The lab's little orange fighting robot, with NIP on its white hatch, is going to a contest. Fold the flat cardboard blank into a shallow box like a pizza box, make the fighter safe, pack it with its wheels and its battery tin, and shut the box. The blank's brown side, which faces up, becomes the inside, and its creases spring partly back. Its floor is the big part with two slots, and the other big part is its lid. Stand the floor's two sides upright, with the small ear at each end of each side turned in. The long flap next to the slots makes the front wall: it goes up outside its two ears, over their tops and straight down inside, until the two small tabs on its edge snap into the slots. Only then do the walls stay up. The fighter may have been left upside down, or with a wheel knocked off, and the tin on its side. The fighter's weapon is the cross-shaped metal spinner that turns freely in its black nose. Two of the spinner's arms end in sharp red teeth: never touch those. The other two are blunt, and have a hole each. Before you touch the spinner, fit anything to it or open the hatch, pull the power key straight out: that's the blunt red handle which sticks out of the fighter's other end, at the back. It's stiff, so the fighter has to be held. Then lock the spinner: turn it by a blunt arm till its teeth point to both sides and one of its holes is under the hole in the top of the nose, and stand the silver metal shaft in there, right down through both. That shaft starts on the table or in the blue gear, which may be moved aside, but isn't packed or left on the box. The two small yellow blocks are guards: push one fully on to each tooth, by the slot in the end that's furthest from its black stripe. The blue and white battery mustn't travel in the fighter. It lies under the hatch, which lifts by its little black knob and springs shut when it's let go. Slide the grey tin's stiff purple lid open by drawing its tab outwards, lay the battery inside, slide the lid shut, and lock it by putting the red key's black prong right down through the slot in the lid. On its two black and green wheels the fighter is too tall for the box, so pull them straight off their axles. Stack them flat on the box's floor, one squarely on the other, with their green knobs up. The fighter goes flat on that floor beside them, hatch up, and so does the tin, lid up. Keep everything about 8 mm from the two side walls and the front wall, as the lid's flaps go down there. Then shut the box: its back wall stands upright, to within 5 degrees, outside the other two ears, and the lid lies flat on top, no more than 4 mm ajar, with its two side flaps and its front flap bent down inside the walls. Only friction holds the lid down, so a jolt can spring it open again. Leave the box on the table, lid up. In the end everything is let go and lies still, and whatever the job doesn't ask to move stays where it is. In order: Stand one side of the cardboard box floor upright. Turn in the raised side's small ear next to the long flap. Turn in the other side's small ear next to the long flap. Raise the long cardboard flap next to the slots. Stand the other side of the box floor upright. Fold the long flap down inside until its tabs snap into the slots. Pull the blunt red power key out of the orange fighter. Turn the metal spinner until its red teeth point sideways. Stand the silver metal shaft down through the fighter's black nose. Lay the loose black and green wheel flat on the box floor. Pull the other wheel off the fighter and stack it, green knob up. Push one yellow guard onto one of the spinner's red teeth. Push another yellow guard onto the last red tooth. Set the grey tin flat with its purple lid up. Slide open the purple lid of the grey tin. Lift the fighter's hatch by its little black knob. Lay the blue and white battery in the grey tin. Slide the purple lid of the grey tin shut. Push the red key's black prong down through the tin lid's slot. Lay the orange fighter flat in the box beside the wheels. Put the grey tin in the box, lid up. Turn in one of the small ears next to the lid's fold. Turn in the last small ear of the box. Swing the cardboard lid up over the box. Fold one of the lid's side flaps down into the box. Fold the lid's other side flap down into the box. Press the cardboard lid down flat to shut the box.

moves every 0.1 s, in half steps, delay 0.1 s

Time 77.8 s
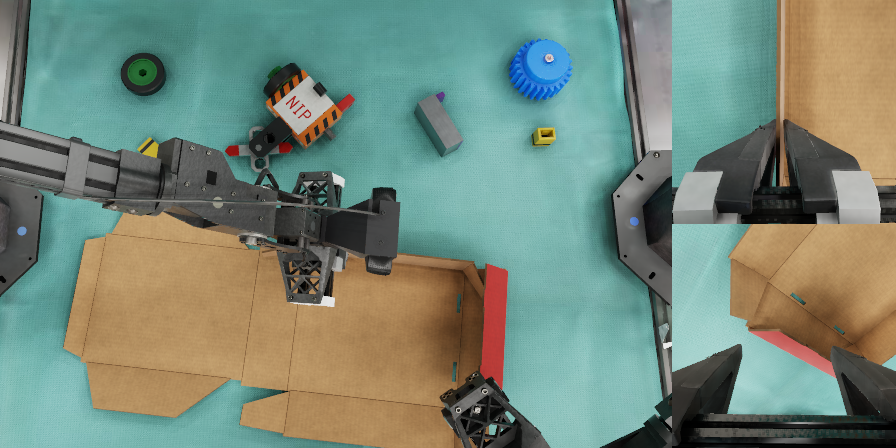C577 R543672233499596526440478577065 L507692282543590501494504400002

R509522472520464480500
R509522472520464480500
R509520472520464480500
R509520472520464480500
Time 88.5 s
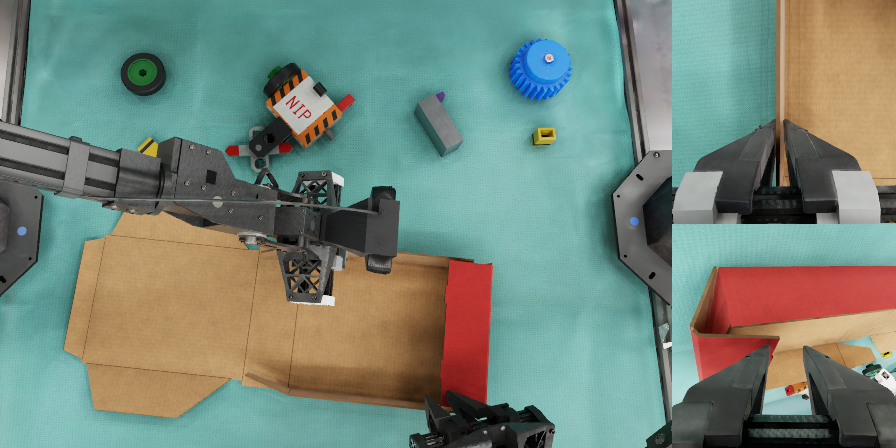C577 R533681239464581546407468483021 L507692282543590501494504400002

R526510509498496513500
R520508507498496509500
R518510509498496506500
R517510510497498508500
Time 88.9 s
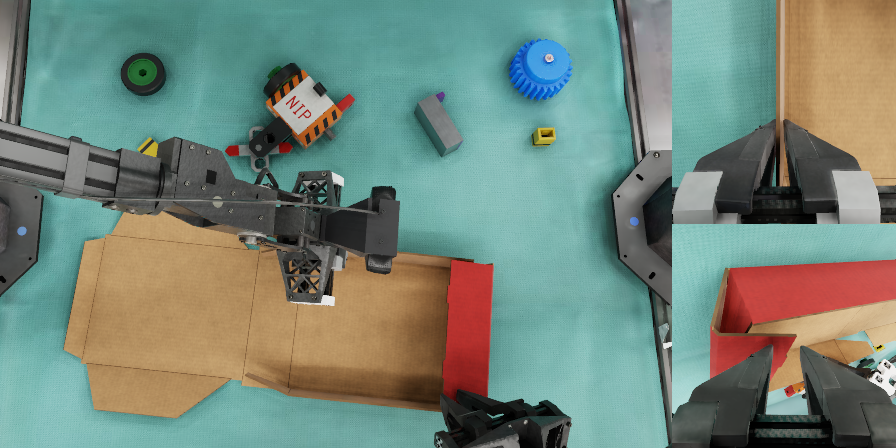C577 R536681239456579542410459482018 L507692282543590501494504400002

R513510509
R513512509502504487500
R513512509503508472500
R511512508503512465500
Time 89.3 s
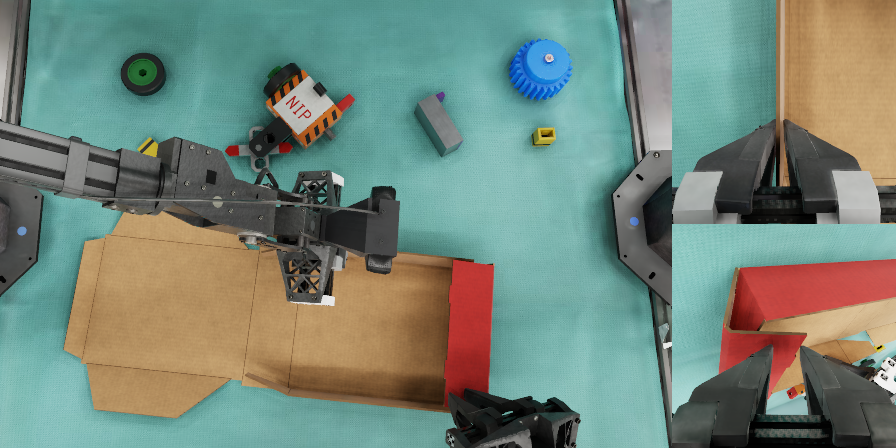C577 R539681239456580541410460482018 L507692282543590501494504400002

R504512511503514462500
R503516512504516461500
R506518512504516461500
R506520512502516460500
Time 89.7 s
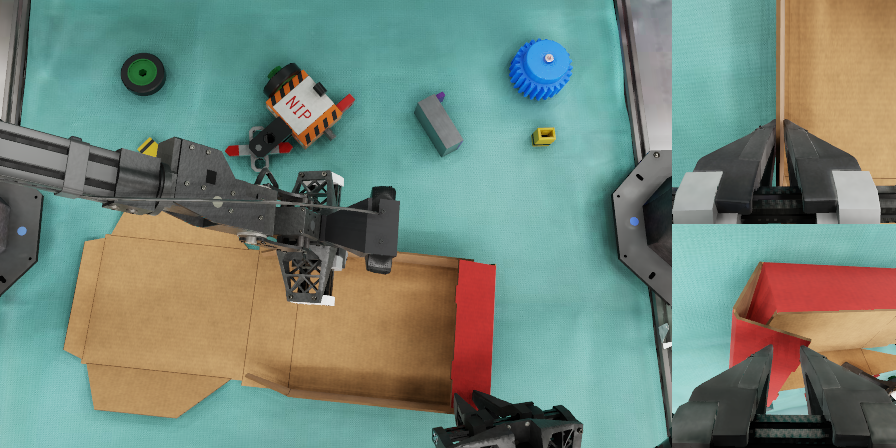C577 R541680239476587543403479488018 L507692282543590501494504400002

R506518512504516458500
R504518511504516458500
R504518511504514458500
R503516510503510472500
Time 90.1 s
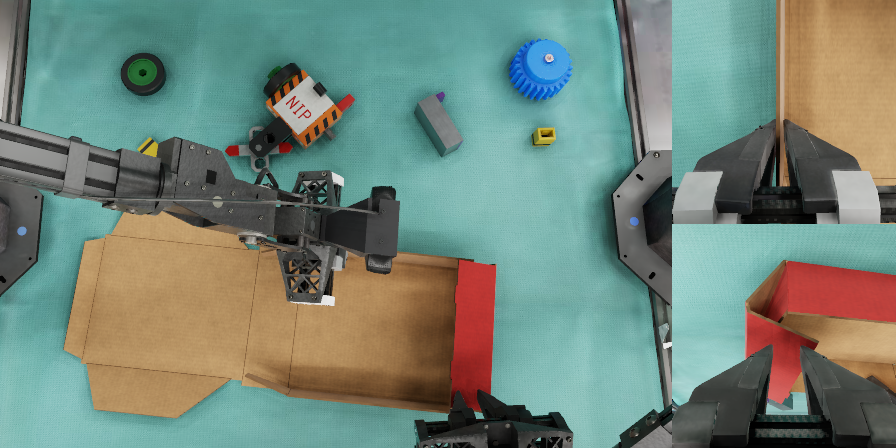C577 R542680240500589545400502496018 L507692282543590501494504400002

R500516510503506485500
R500516507503502492500
R500516507502502494500
R500516507
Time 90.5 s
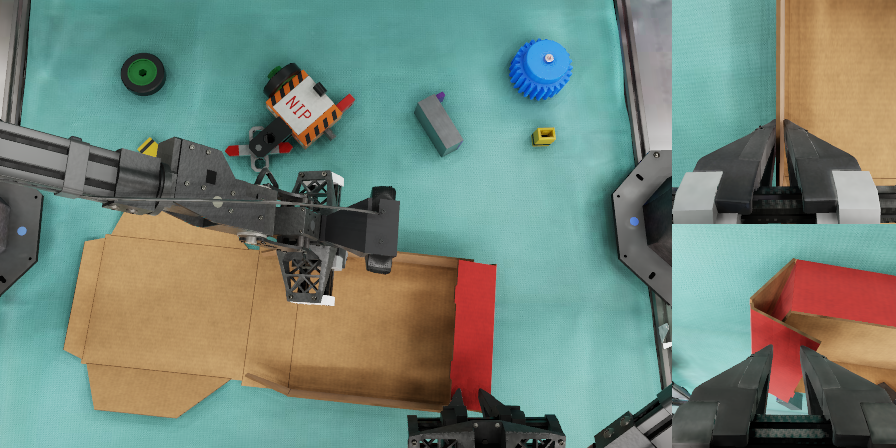C577 R542680240508589546400509499018 L507692282543590501494504400002

R500516507
R498512506
R501508506
R500504503
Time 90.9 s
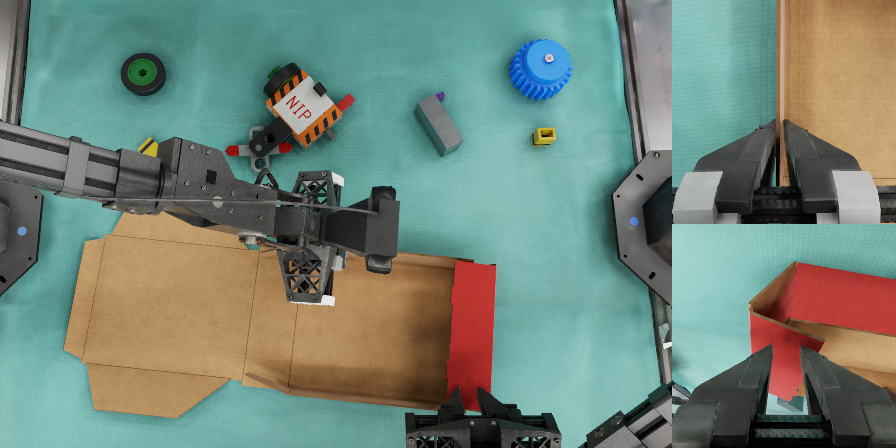C577 R542682240510588546401511499018 L507692282543590501494504400002

hold
R509504502497506508535
R517504500493512517535
R523500502491516523522
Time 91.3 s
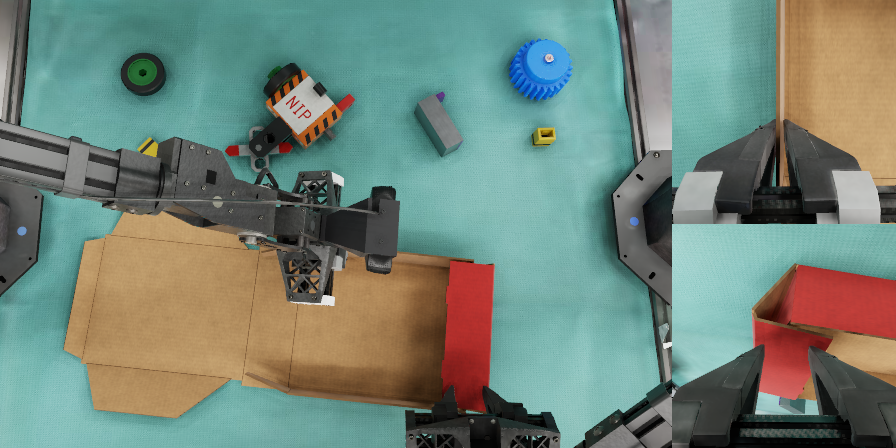C577 R543683241509589545400509502040 L507692282543590501494504400002

R526492499489516524505
R521494495491508533500
R515498493490500540500
R508502493492496544500
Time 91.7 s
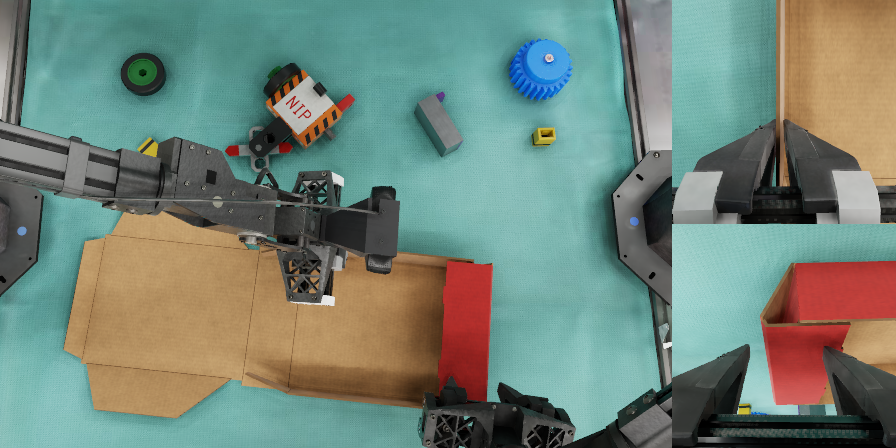C577 R545685242499591540401493512053 L507692282543590501494504400002

R505502494494494548500
R495500496493494537500
R487498498489492524500
R479496502487494508500
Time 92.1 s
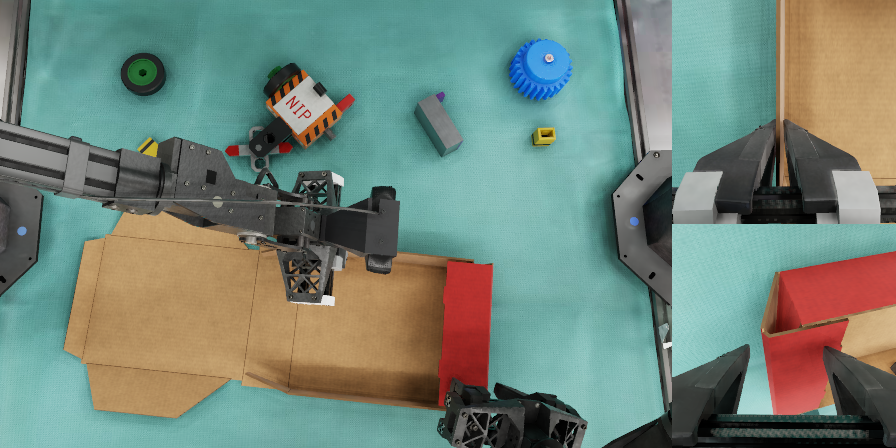C577 R544686242477590537405471511053 L507692282543590501494504400002

R477494501487494498500
R478492506488498493500
R480492503489500494500
R484490498490500497500
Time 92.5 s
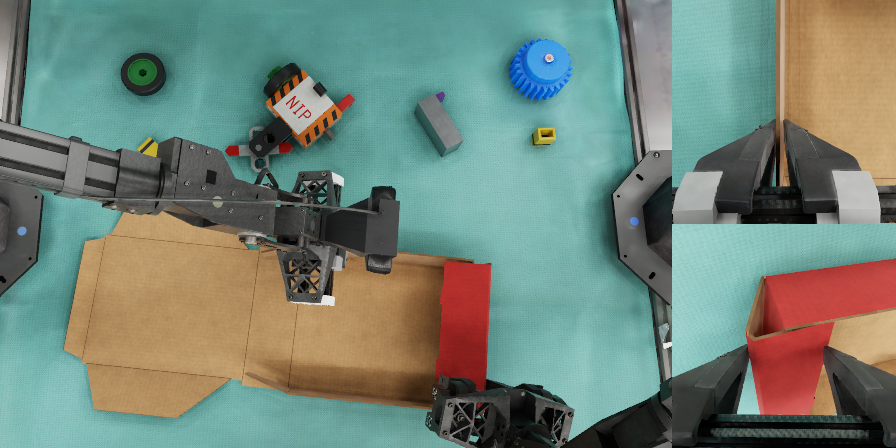C577 R541687243478592531404474509053 L507692282543590501494504400002

R484492495488498493500
R481494496483498490500
R480498497479498487500
R484496498486500492500
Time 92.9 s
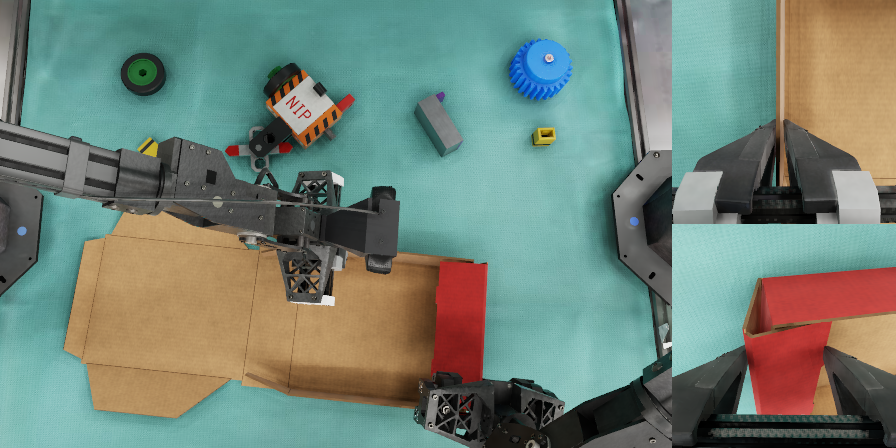C577 R540687243484596524402482509053 L507692282543590501494504400002

R490494497491502498500
R494494495
R494496495
R494494495
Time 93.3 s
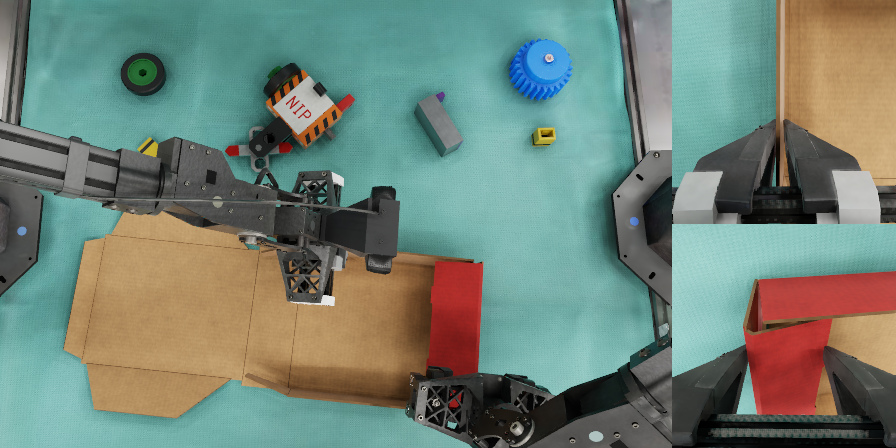C577 R539688243488597520402485510053 L507692282543590501494504400002

R494494495
R494494495
R494496498
R497496498
R498496499
hold
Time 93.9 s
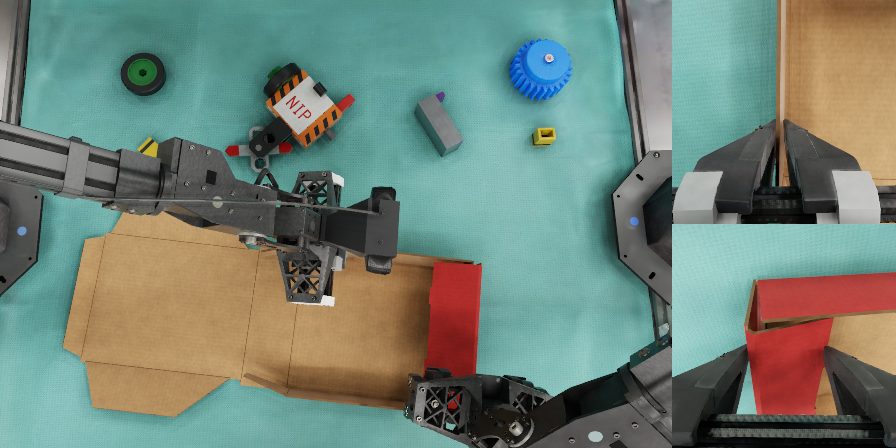C577 R538687243487597519402485510053 L507692282543590501494504400002

hold
R504510501498500489472
R512518501498500479472
R512522504499502477484
R511526506500502483500
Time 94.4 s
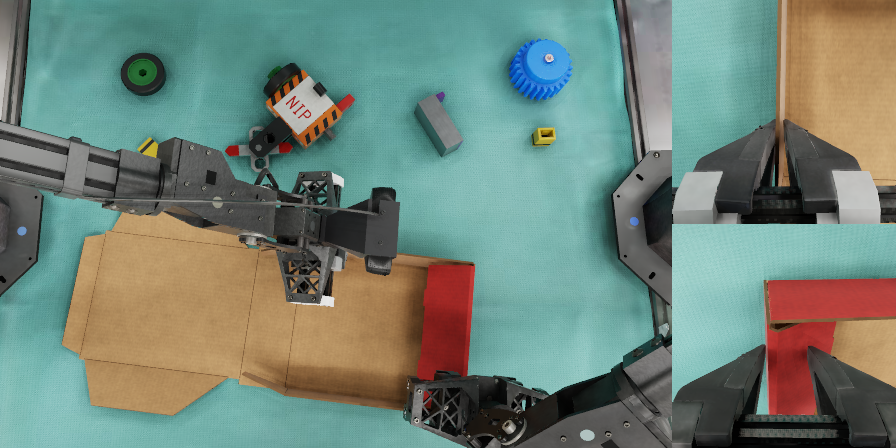C577 R539688242493598517401491510029 L507692282543590501494505400002

R511530506501502488500
R511528506502500491500
R512528507503500490500
R515530506503500490500
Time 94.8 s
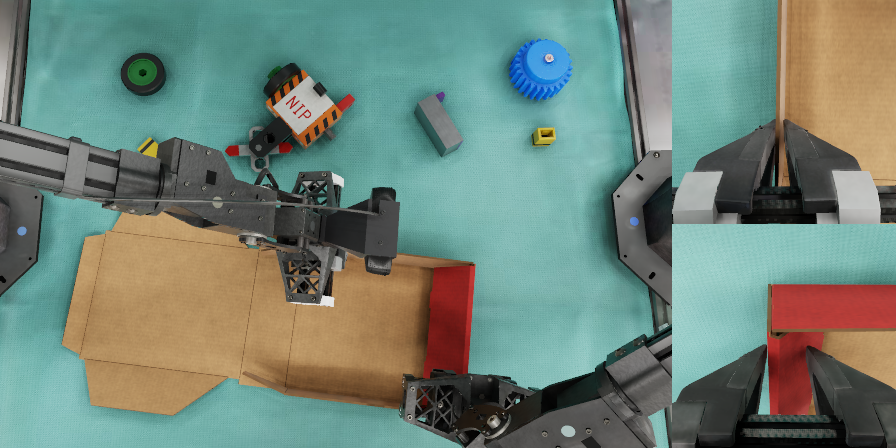C577 R539690242497599517401496510027 L507692282543590501494505400002

R514530505503500490500
R512524504502500491500
R512518504502500494500
R512514504
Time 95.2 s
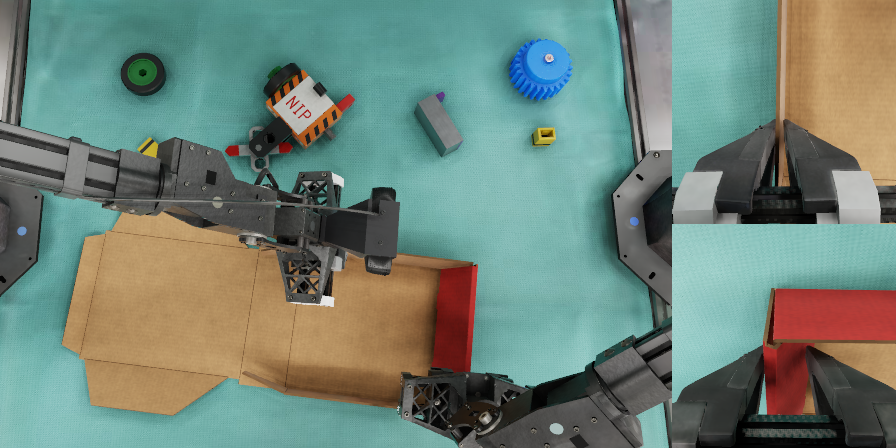C577 R540692242500599517401498511027 L507692282543590501494505400002

R512514504502500494500
R512514504502500494500
R512514504502500494500
R510512503
R510510503
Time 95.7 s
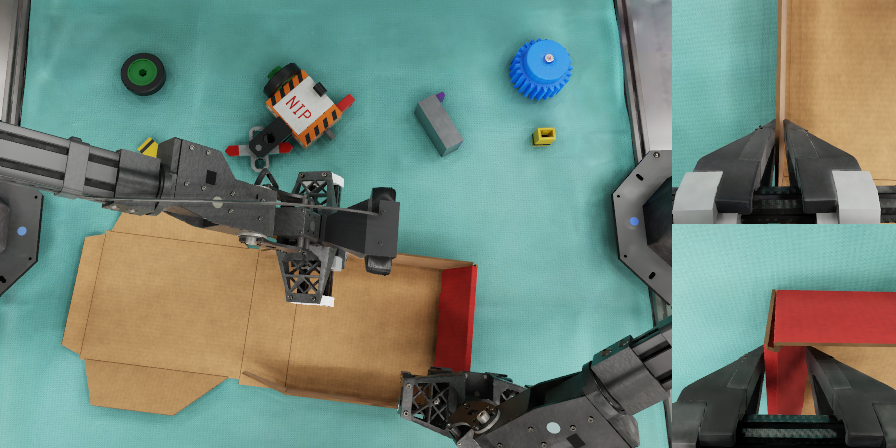C577 R540693243501599517401499511027 L507692282543590501494505400002

R509506502
R506502502
R506502502
R504502501
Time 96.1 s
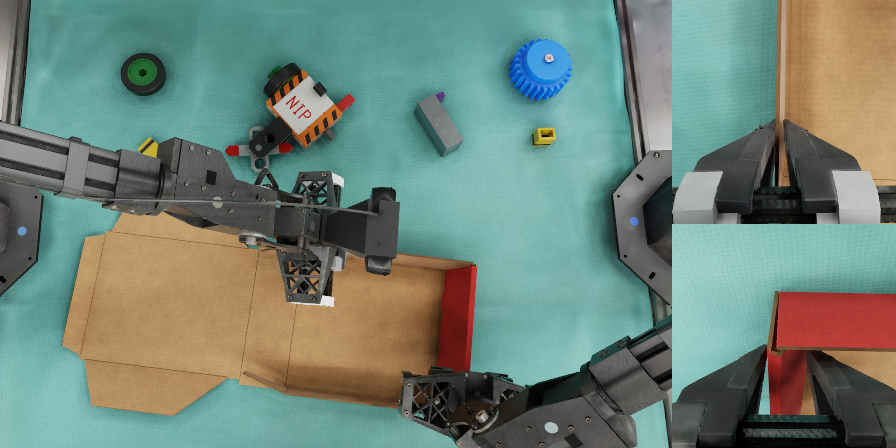C577 R541694243502599517401500511027 L507692282543590501494505400002

hold
R506500499500500500473
R507498500500500500473
R507498498500500500486
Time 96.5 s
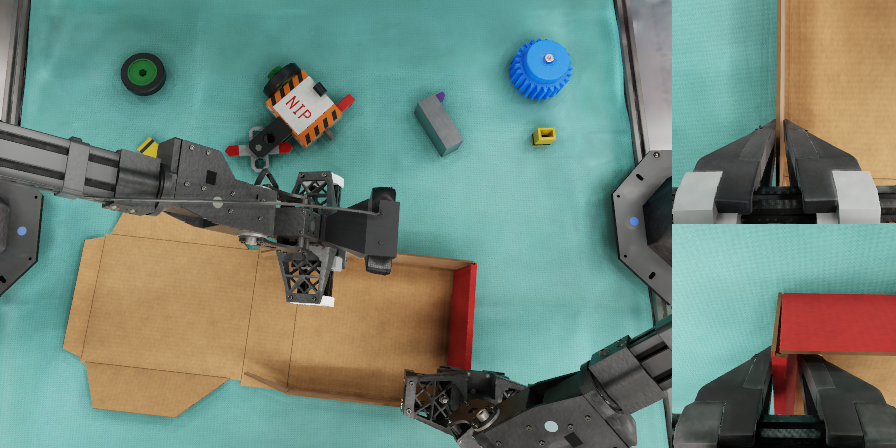C577 R542694243504598517401502511011 L507692282543590501494504400003

R504494498500500503493
R501494498499500504492
R501494498499500504492
R500494497
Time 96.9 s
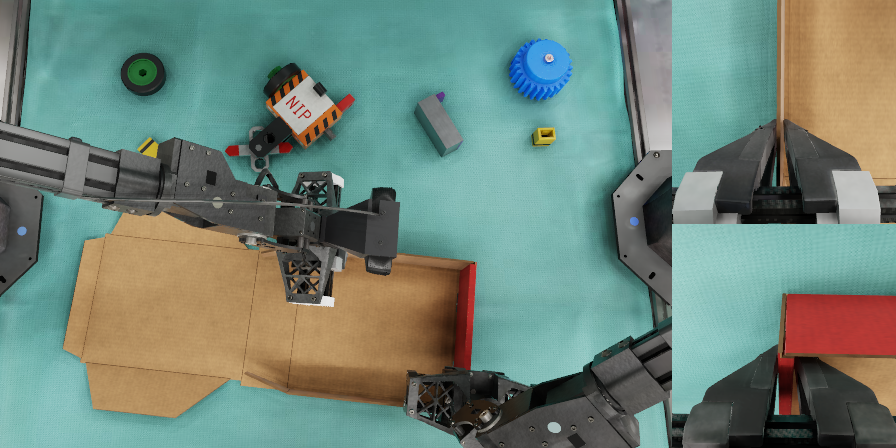C577 R543694243503598518401501511008 L507692282543590501494504400002

R500494497
R500494497
R500494497
R500494497
R500494497
R500494497499500502514 L500502500500500500520
R500494497499500502514 L500502500500500500520
R500494497499500502511 L503496500498500499514
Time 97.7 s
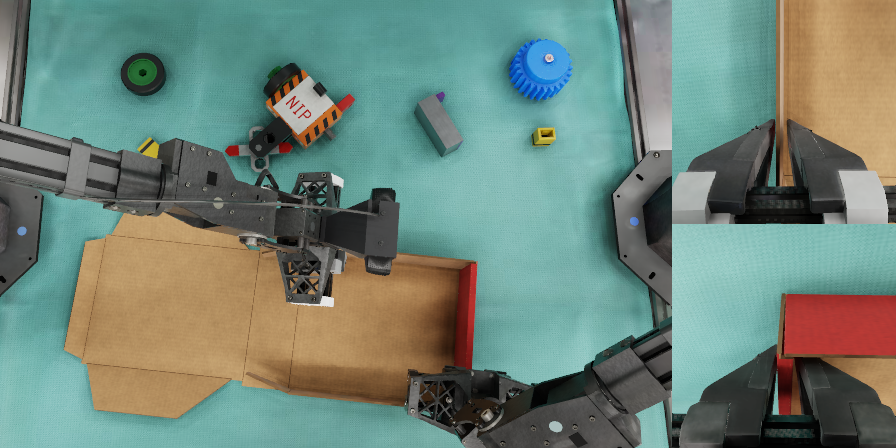C577 R543694243504598518401502511015 L506693282543590501494504400014

R496492495 L503494500
R496494495 L503492500
R496494495 L503492502
R496494495 L503494502
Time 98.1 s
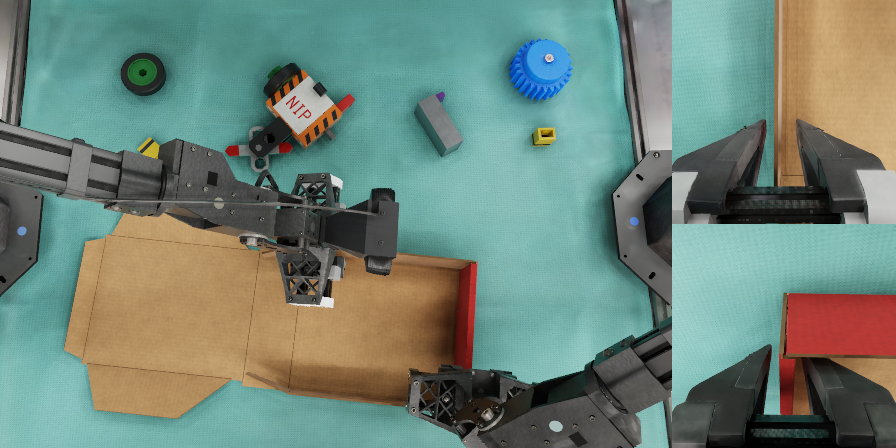C577 R543695243504598518401502511021 L506694281542591501494503400021

R497446488 L484452505
R495400479 L464412508
R500390503495504506500 L466404529505486494500
R510406530491508508500 L476420549510470490500
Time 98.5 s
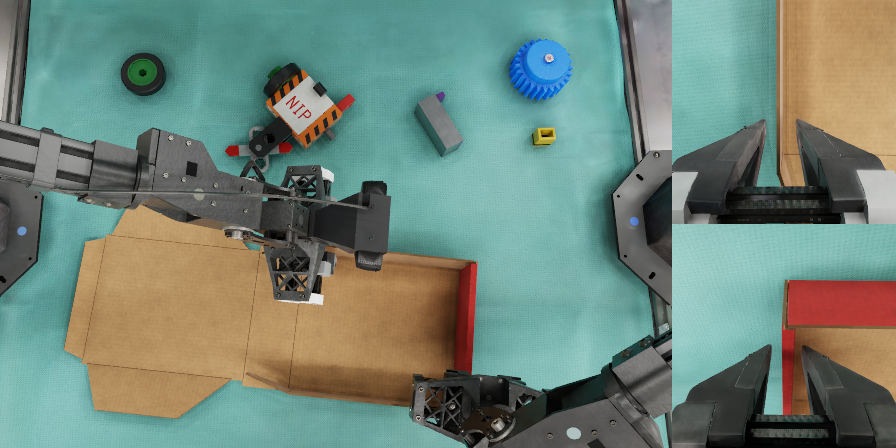C577 R543685242503598518401501511021 L503686282543590501495504400021

R514442558490512510500 L486452557511468488500
R518474580490514507500 L490470554512472491500
R516490589490516507500 L494480552512474491500
R511498566491512506500 L495484536508482493500
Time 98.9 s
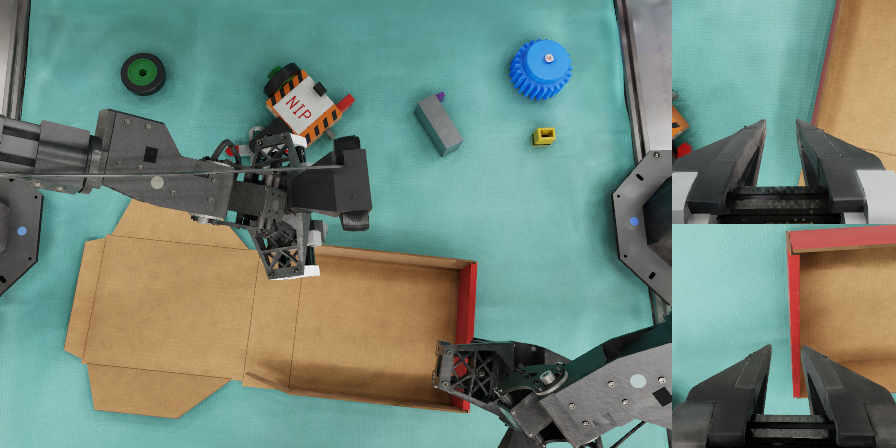C577 R546674251497599511402495517021 L500678291546588515515509401021

R501502566491512506500 L495488536508484493500
R494508572490512507500 L495490541509478492500
R488508588488516509500 L493492550510474490500
R491508563492514504500 L495492536508484493500
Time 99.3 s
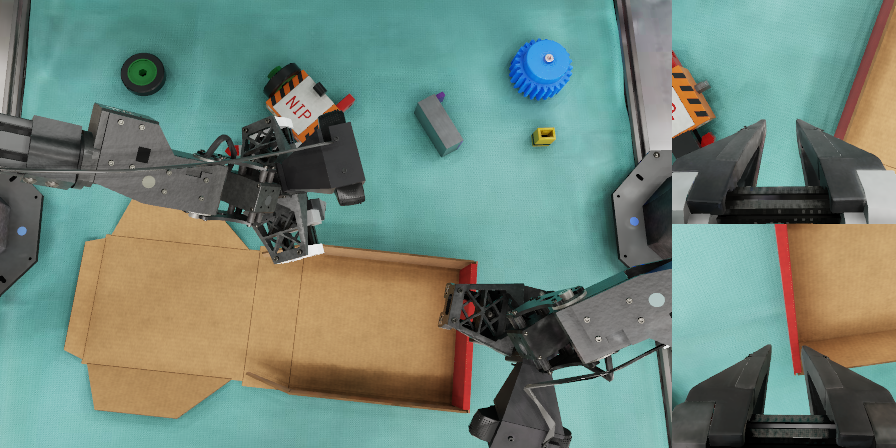C577 R547673262492600505403491524021 L499677298546585525529512405021

R486510562492514504500 L495492536509484494500
R483514567491512506500 L495492541509480494500
R477514582488516509500 L492492548510476493500
R483514564491514506500 L493494537508482493500
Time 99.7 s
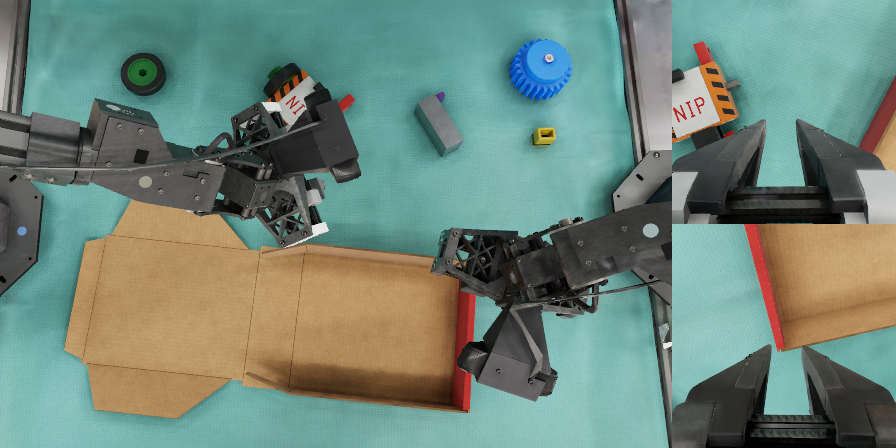C577 R544674273487599500406488532021 L498676305546582534541515410021

R484514563492514504500 L493500537509482494500
R480516567491514506500 L493502540509478494500
R477516582488516506500 L491504546509476494500
R484514565489514504500 L493508537508482499500
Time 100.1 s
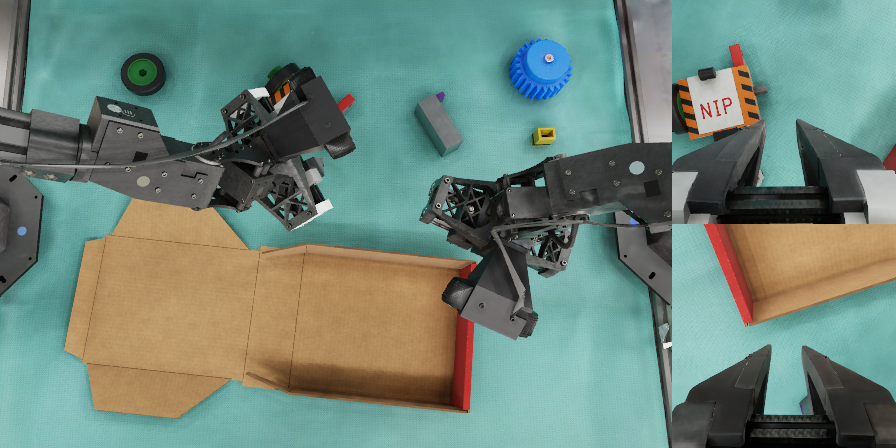C577 R540674284482598495409485539021 L498675311545578543553515417021

R485516564489514504500 L492514531508486499500
R482520569489514504500 L493518530507486498500
R478522581486518505500 L492520534507484498500
R484522563489514502500 L493518527504488501500
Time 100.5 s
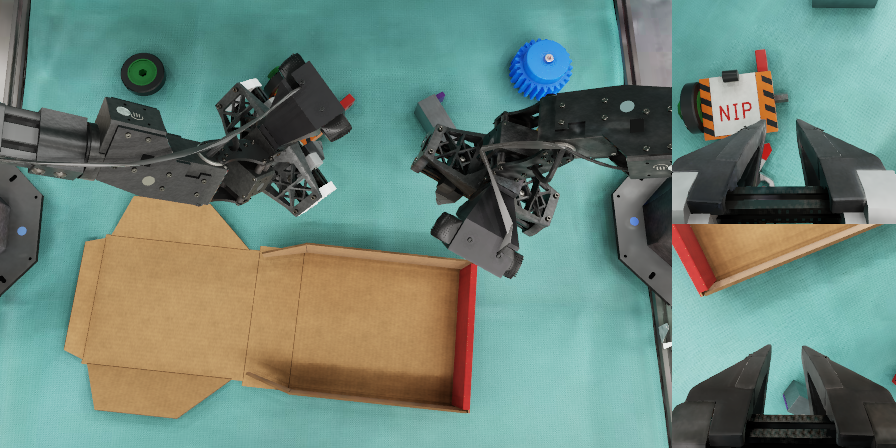C577 R537675295475596490413482546021 L497676316543575550562516423021

R476518562489514504500 L494518525506490502500
R472516569488514506500 L494518525506488499500
R468518583487518508500 L494518528506486499500
R476516567489516504500 L493516522504490501500
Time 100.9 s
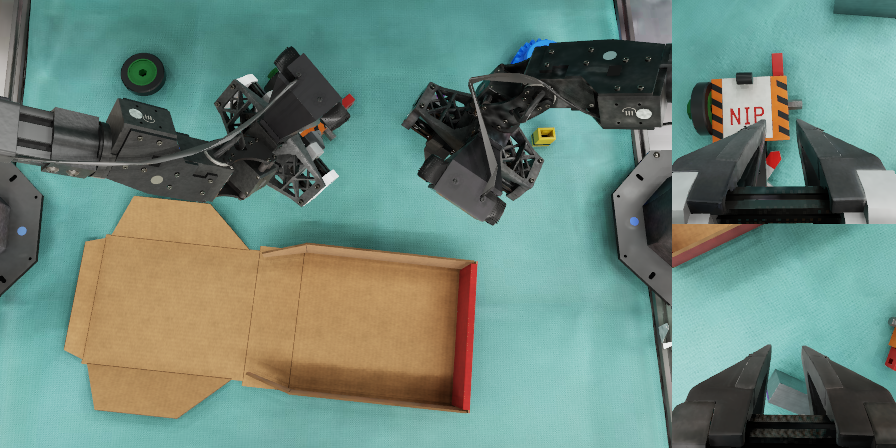C577 R533677306471595486417482553021 L496678320541573554567516428021

R468518561489514504500 L495512514504494501500
R458522561488514506500 L497506508
R451526573487516508500 L496508505
R464522558491514506500 L496510502
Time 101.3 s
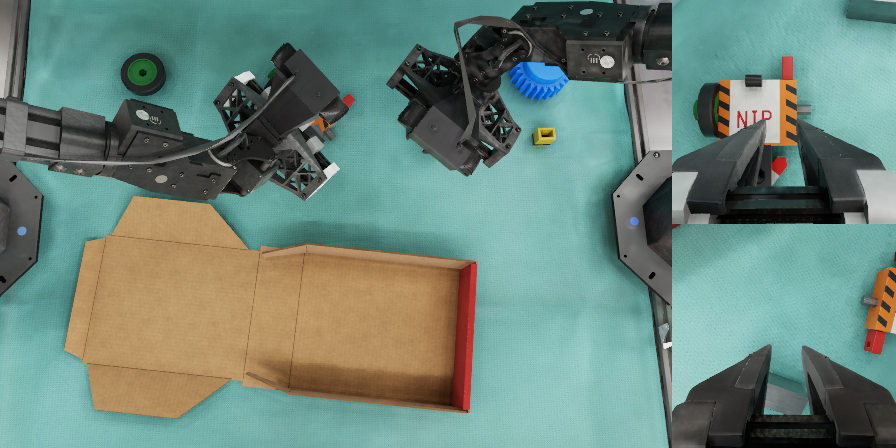C577 R527678316465592483422481559021 L496679322539572557570517430021

R461522556492512504500 L496508502
R455524551491510506500 L499506502
R455526554489510504500
R467520545492510504500
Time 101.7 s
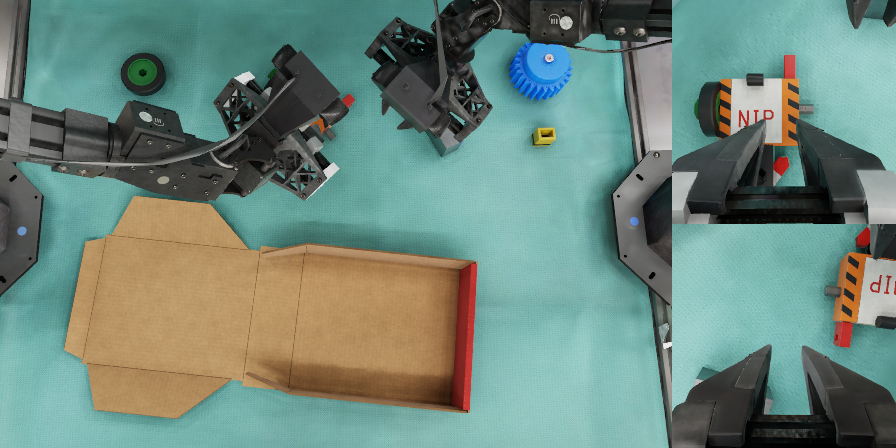C577 R520681324461590481426481565021 L496680323539572557570518431021

R473518537493508502500
R473516533493508502500
R476516532493506502500
R482516531496506502500
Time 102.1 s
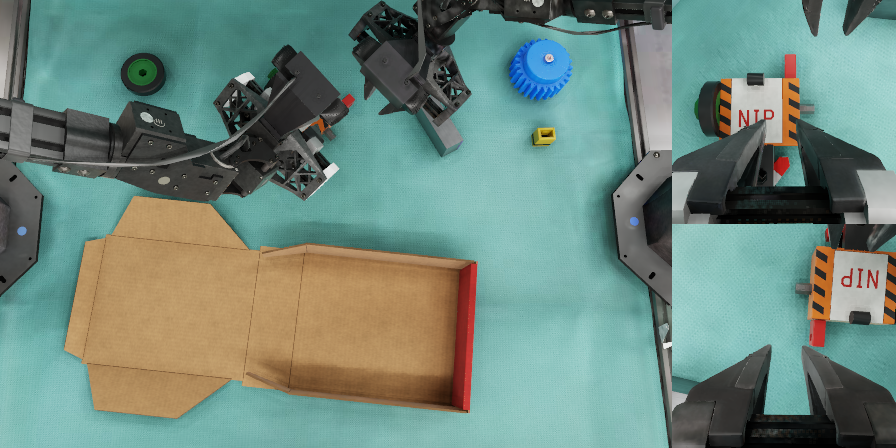C577 R515682329458588480429481568021 L496680323538572557570518431021

R485516527496506502500
R486514522496506502500
R486512522496504502500
R488512523497504500500
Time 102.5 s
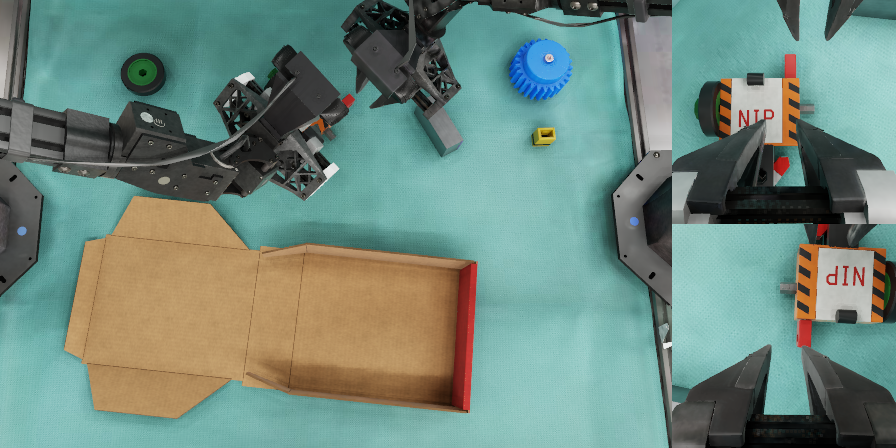C577 R513683331456588479430482569021 L496680323538572557570518431021

R488512523497504500500
R493512520
R497510518
R499508512
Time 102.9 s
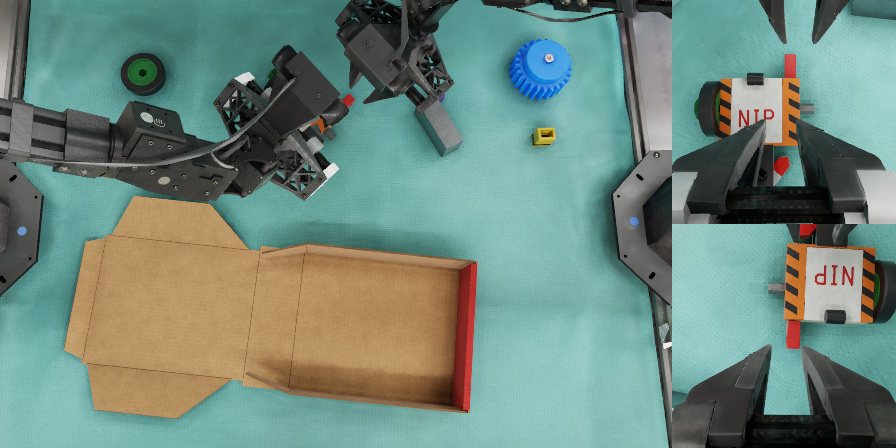C577 R510684333456587479431481570021 L496680323538572557570518431021

R499508512
R499508512
R499508512
R501508508
R500504507
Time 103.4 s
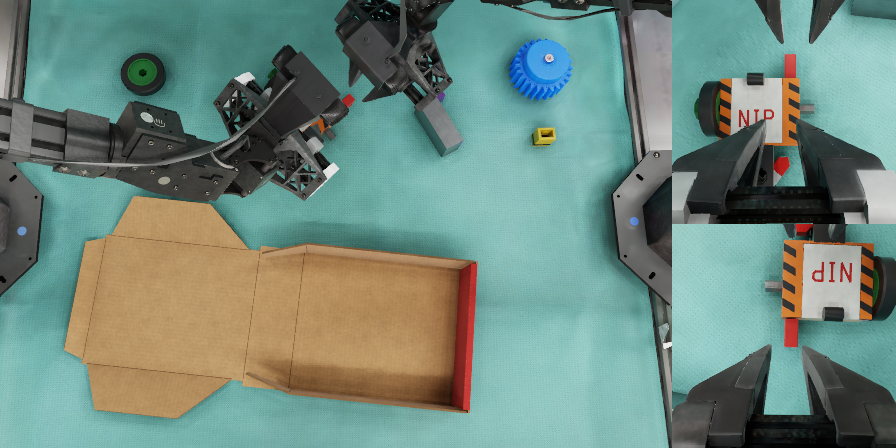C577 R510685334456587479432482571021 L496680323538572557570518431021

hold
hold
hold
hold
R500498500500500500511 L500508503500500500479
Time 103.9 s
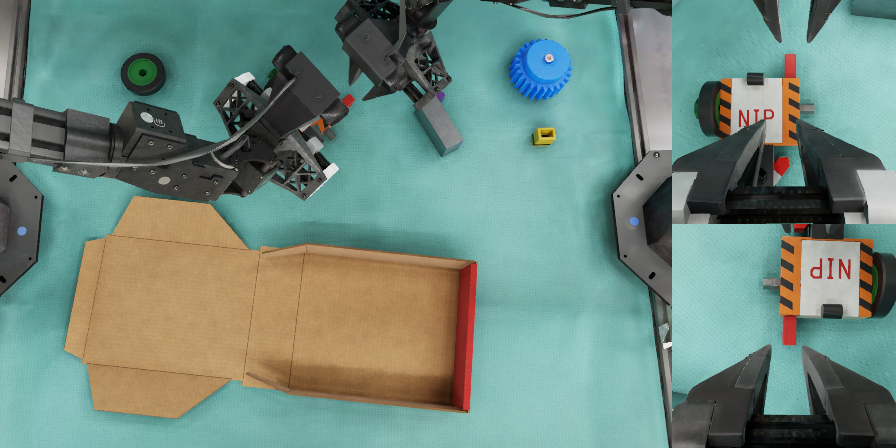C577 R510685335456587479432482571021 L496680323538572557570518431021

R500500500500500500511 L501514506500500500479
R500500500500500500506 L502522507498500499491
L502528511
R493524500 L497538510
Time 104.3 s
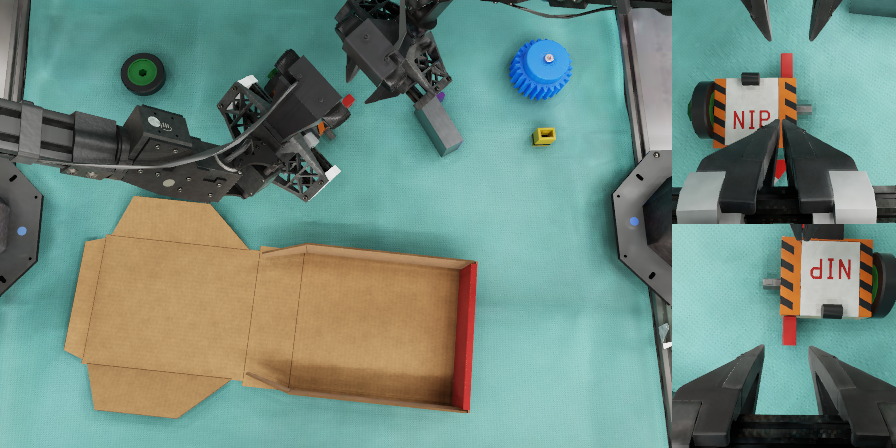C577 R510685335456587479432482571031 L496682323539572557570517430000

R487540501498500499500 L496542509
R486546499 L495540506
R485536497 L496530505
R485530494 L494524505
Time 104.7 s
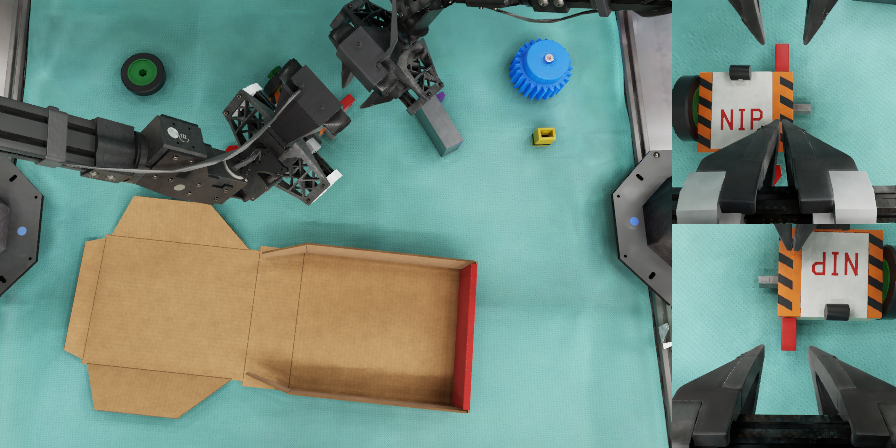C577 R509691335456587478432484571031 L497688323539572557570517430000

R487524491 L494518505
R488520486 L494516505
R486516485 L494514505
R488510486 L492512504
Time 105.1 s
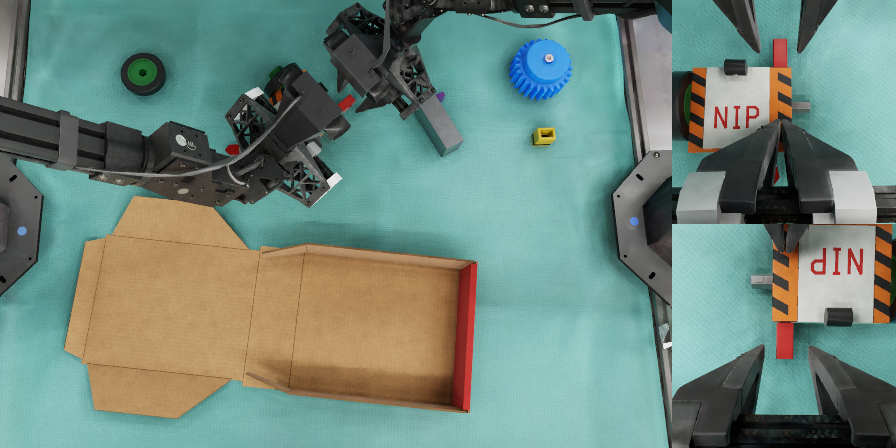C577 R507696336456587479433484572031 L497692324540572557569517430000

R494506488 L492516504
R496502489 L492522504
R496500489 L489528504
R496500489 L488530503
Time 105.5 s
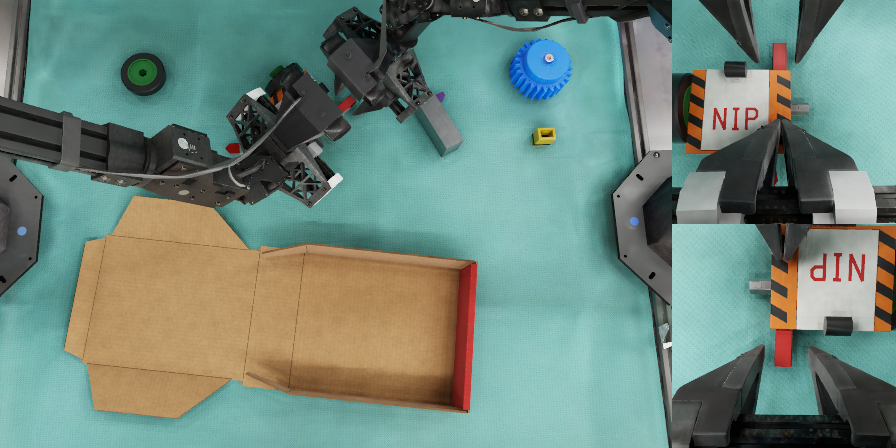C577 R507697335456587479433484572031 L498692324541571558569517430000

R496500489 L486526505498498506500
R498500493 L485526504498498506500
R499500494 L485526504496496505500
L483526503495496506500
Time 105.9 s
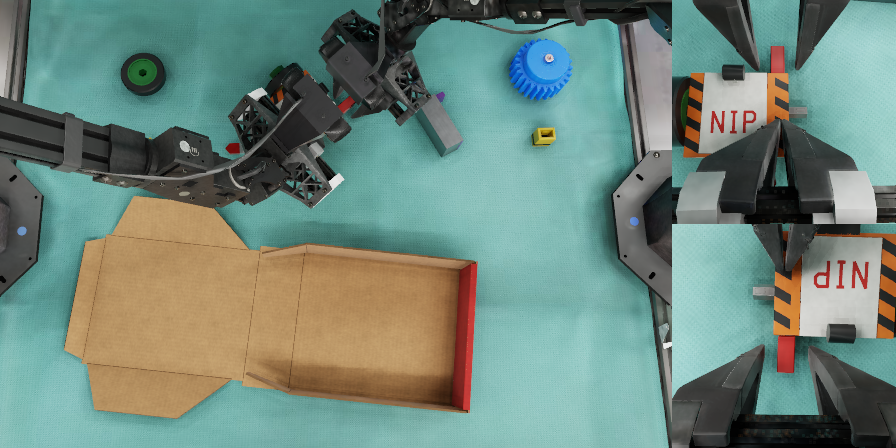C577 R506697334456587478432484571031 L498692324542570558569517430000

L483526503495496506500
L483526503495496506500
L482526504495496506500
L482526504495496506500
R500500500500500500468 L482526504495496506500
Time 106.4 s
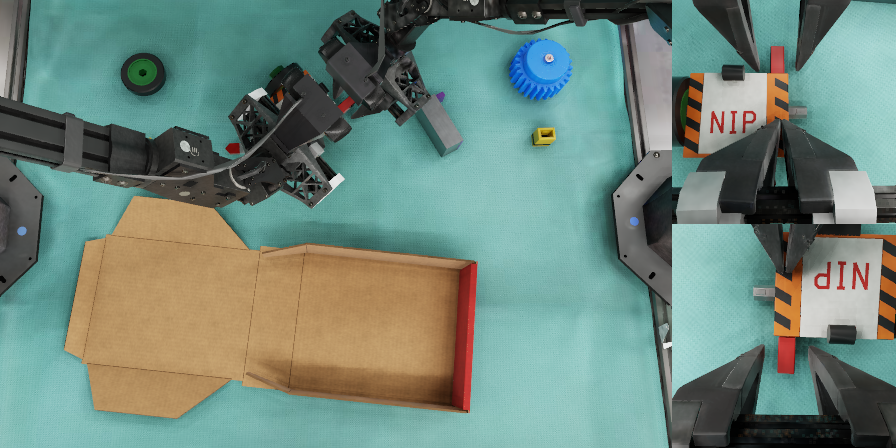C577 R506697334456587478432484571031 L498692324542570558569517430000

R500500500500498500468 L482526504495496506500
R500500500500500500483 L483526503495496506500
R500500500498500499489 L483526503495496506500
R500500500500500500489 L483526503496496505500
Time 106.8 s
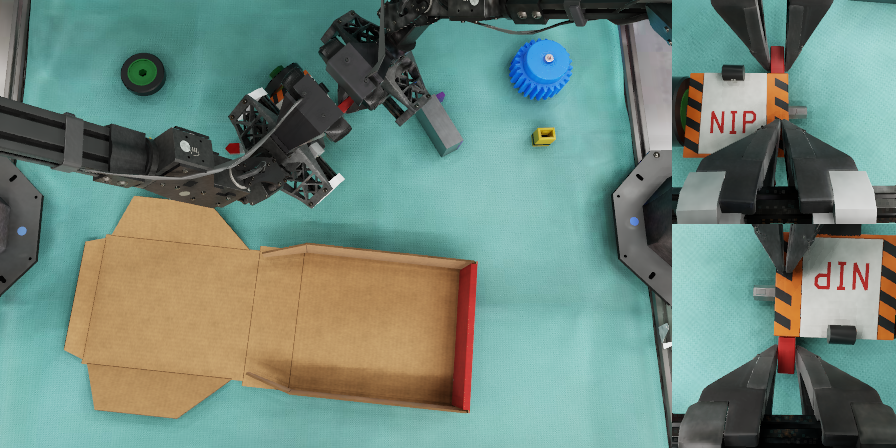C577 R506697334456587478432483571011 L498692324542570558569517430000

R499498502500500500489 L483526503496496505500
L483526503495496506500
L482526504495496506500
L482526504495496506500
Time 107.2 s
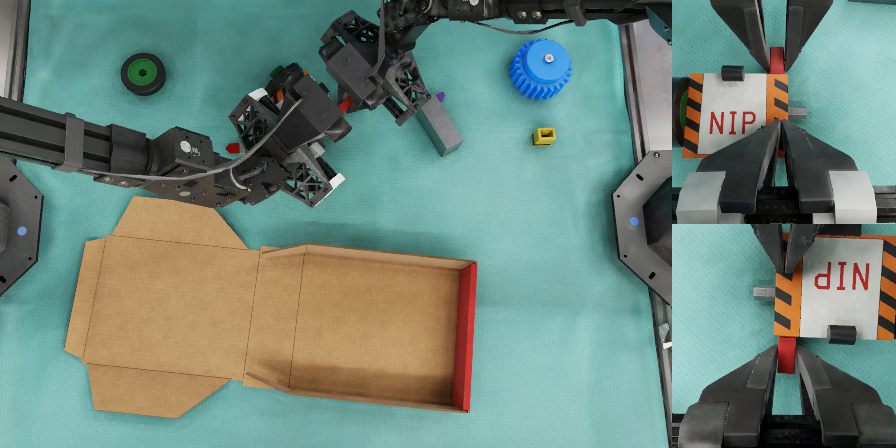C577 R506697334456587478431483571011 L499692324542570558569517430000

L482526504495496506500
L482526504495496506500
L482526504495496506500
L482526504495496506500
L482526504495496506500
L482526504495496506500
L476528505495496506500
L471528506495496506500
R510500510 L469528505496496505500
R517500515 L465532507497496508500
R519500519 L461532509497496508500
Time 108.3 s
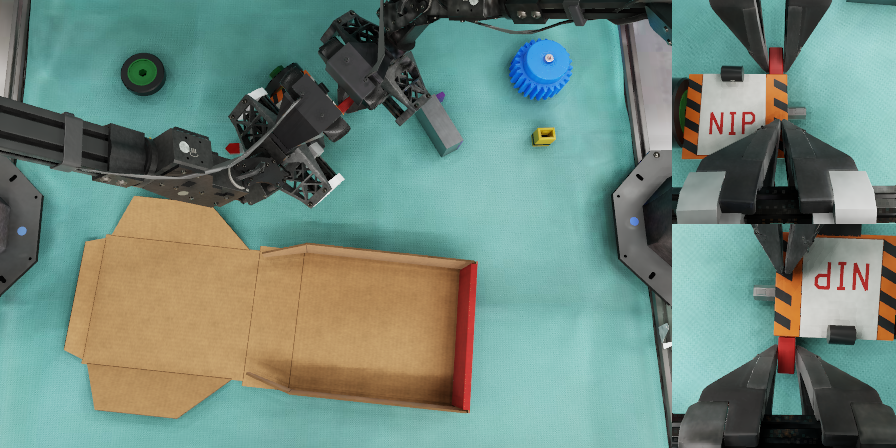C577 R506697334456587478431484571011 L499692324543569557569516429000

R519500519 L462534507496494509500
R523500522 L464532508496494509500
R527500525 L466532509496492509500
R530502527 L464534508496492509500
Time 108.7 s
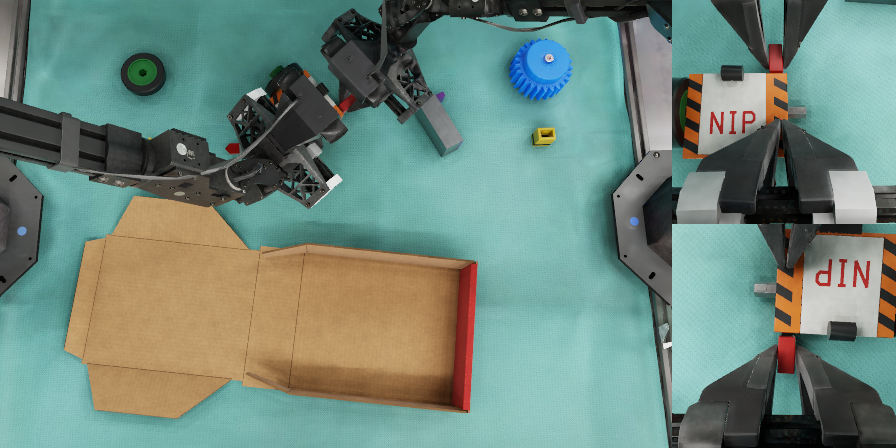C577 R507697335456587477431484570011 L498692324544569557568516428000

R529500529 L466532509496492509500
R529498531 L464532508496492509500
R527498527 L466532509496494509500
R521500518 L467532508496492509500
